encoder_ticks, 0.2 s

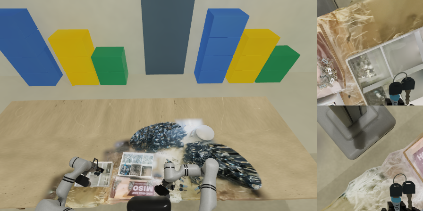R joints 72 83 -131 -109 -99 -96 128, 246 -110 86, 2 -3 -100, 60 80 -1, 13. L joints -25 -66 95 89 109 88 5, 373 365 89, 24 -7 -97, 41 91 4, 13. Camera -42 -28 1208, 68 -3 -73, -3 -100 1
2863,2995,554,807,921,959,3504,13,1761,1298,3127,3065,3291,3050,2102,13

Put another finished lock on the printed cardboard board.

2938,3069,551,874,918,942,3626,0,1756,1304,3115,2987,3300,3029,2116,0
